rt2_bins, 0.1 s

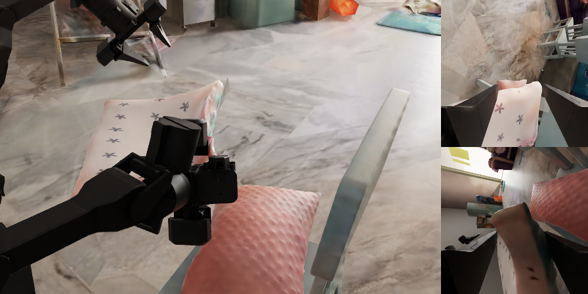R 262 -143 263, 78 52 -35, -20 -32 -93, 61. L 445 274 306, 62 -28 -73, 57 -48 67, 62. Camera -260 -861 791, 54 69 -47, 79 -61 0

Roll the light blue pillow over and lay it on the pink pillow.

0 130 123 127 128 129 123 181 124 127 130 127 128 129 35
